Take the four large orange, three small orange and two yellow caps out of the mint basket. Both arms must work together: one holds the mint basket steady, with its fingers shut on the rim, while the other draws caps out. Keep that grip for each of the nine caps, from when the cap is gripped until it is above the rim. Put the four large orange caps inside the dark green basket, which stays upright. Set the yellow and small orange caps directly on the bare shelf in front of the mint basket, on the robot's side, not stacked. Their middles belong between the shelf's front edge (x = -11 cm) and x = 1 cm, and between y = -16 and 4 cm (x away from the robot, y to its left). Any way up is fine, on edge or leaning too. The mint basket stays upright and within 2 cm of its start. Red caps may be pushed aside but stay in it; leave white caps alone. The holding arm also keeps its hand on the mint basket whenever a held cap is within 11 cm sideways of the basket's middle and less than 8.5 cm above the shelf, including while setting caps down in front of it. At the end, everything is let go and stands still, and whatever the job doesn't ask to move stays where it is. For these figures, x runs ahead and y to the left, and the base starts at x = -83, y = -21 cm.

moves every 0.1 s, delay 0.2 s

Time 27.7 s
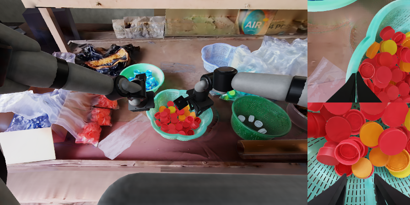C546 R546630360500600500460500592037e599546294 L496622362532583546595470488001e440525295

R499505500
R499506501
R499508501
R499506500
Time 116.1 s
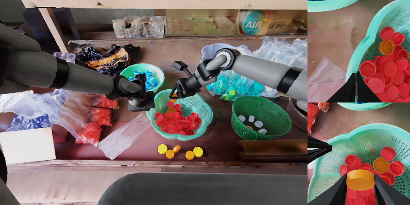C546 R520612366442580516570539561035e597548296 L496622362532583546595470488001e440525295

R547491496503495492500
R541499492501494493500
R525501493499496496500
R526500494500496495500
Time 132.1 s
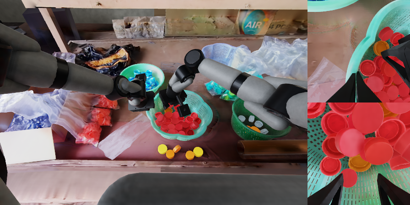C546 R518630369492598516409499459047e575560306 L496622362532583546595470488001e440525295

hold
R500506501500501500500
R501512501
R500515501499502500500
R498513500
R497509502
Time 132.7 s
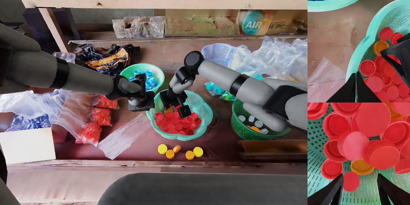C546 R519633370493598516409500459047e574561306 L496622362532583546595470488001e440525295

R497507503
R499506503e498496501
R499506502e499495501
R500506502
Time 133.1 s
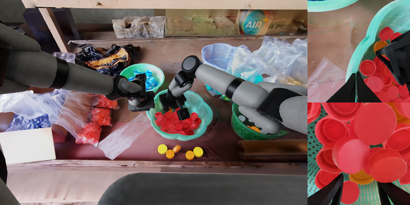C546 R519637370493599515409500459047e572563306 L496622362532583546595470488001e440525295

R499504504
R498502503
R498501502
hold
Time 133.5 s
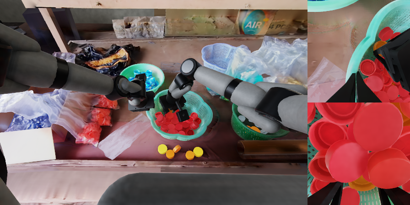C546 R519640370493599515409500459047e571562306 L496622362532583546595470488001e440525295

hold
hold
hold
hold
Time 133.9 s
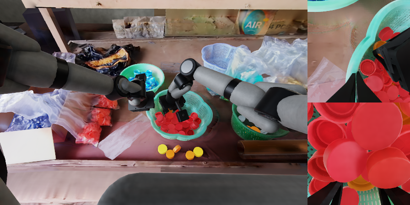C546 R519640370493599515409500459047e571562306 L496622362532583546595470488001e440525295

hold
hold
R500499500500501501495
R500499500500501501495
R500499499500500500492
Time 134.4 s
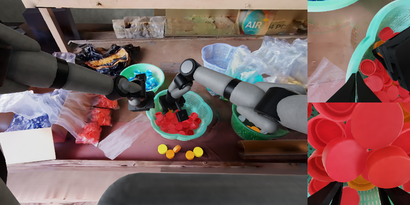C546 R519640371493598516408500460046e571562306 L496622362532583546595470488001e440525295

R500499499500500500492
R500498499500500500492
R499498500500500500492
R499498500500500500495
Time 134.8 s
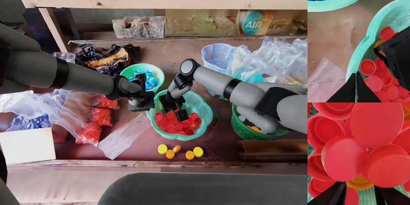C546 R518640371493598516408500460036e571562306 L496622362532583546595470488001e440525295

R500499500500500500495
R502486497500500500506
R502472495
R504457497
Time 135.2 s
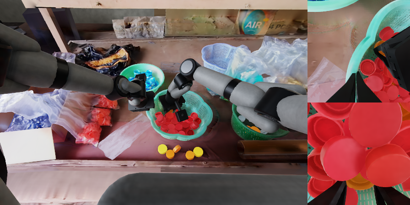C546 R518639370492598516408499460036e571561306 L496622362532583546595470488001e440525295

R506449499
R506446498
R506446498
R506467500
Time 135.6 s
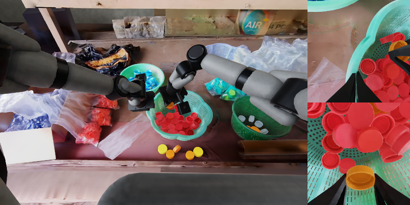C546 R518623368491598515408498461036e577555306 L496622362532583546595470488001e440525295

R504487503
R503501499
R502502499
R503501500
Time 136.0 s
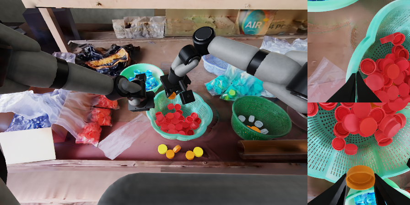C546 R519612368491598516408499460036e580546307 L496622362532583546595470488001e440525295

R502500500
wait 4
R515495496499504500500
R528491492497508500500
R535488493497510500500
R535490495498511500500
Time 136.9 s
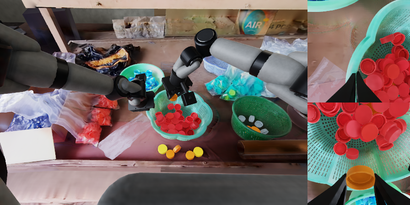C546 R522612366492599514407498463036e583545305 L496622362532583546595470488001e440525295

R534494493497511500500
R537498492496511500500
R538498492496512500500
R536497492497512501500
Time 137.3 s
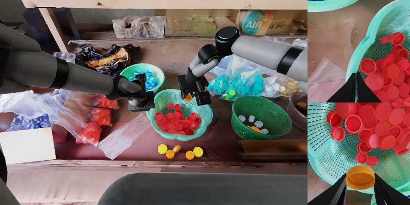C546 R536610363495599511403497477036e593540300 L496622362532583546595470488001e440525295

R535496493497511501500
R536496492496511501500
R535497492496512501500
R535497492497512501500
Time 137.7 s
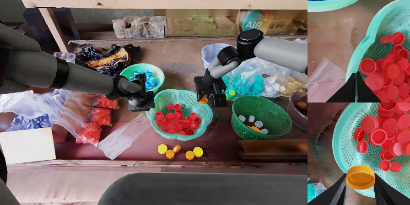C546 R552610359496600506400496493036e601536294 L496622362532583546595470488001e440525295

R535497492497511501500
R534496492496511501500
R534496493496512501500
R536497493497512500500
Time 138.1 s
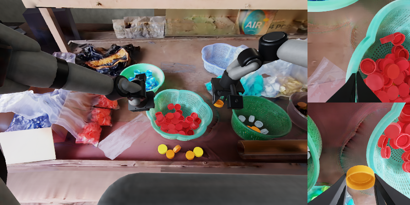C546 R566610355496600501400496509036e606533288 L496622362532583546595470488001e440525295

R538498493497512500500
R537498493496512500500
R537498493496512501500
R536498491496511501500
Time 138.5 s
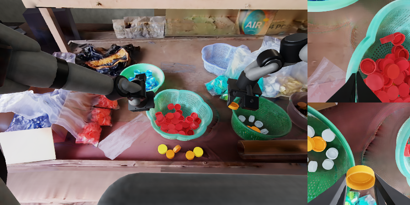C546 R580610352496600496403497524036e610529283 L496622362532583546595470488001e440525295

R533498492497511501500
R522498495498507500500
R517498496498505500500
R515499495498505501500
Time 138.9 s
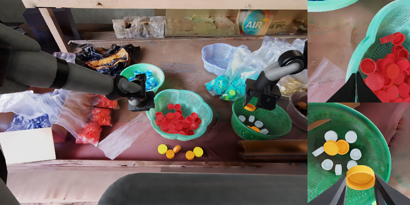C546 R594609349495600493408498539036e612528279 L496622362532583546595470488001e440525295

R515499496498505501500
R513499496498505501500
R511498497499504501500
R508498499499503501500
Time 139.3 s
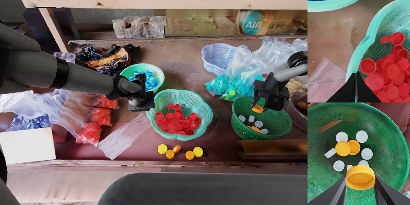C546 R600610347494599490411499545036e612527278 L496622362532583546595470488001e440525295

R507498499
R506498499499502501500
R505498499500502501500
R506498500500503501500
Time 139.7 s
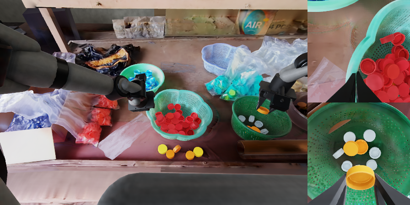C546 R604610346494599489413500549036e613527278 L496622362532583546595470488001e440525295

R503498500
R500497501
R498497502
R498498502
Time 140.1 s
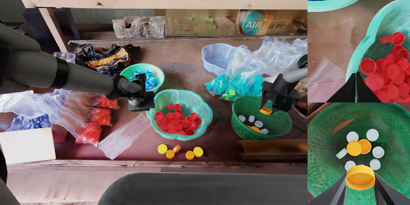C546 R606610346494599488414500551036e613527278 L496622362532583546595470488001e440525295

R498498502
R498498502
R499498501
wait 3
R498502501500508500500
R496506501499516500500
R497509499499520500500
R496508500499519500500
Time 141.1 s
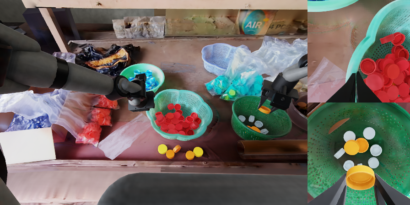C546 R605610347491599490418499558036e613527277 L496622362532583546595470488001e440525295

R497507501500519500500
R496507501500520500500
R495507501500520500500
R495506501500519500500
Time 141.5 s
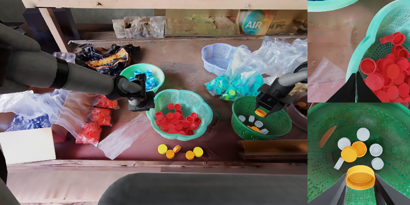C546 R604615347488599491438500578036e614526274 L496622362532583546595470488001e440525295

R495506501500519501500
R495507501500520501500
R496509501500520500500
R494510500500519500500
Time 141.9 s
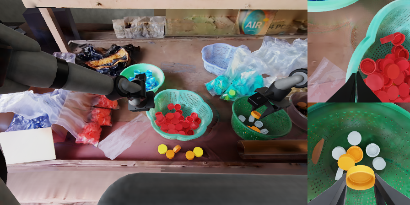C546 R602618347485599494463499593036e615525272 L496622362532583546595470488001e440525295

R494510501500519500500
R494511500500520500500
R494515500500515500500
R493518498499508501500
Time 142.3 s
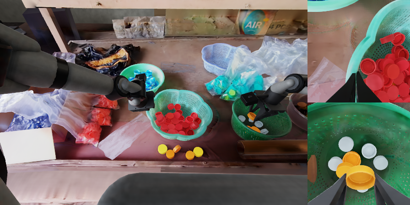C546 R601622348484599500491499600036e615526272 L496622362532583546595470488001e440525295

R495518498499505500500
R495515499499505500500
R498509499500504500500
R499507499
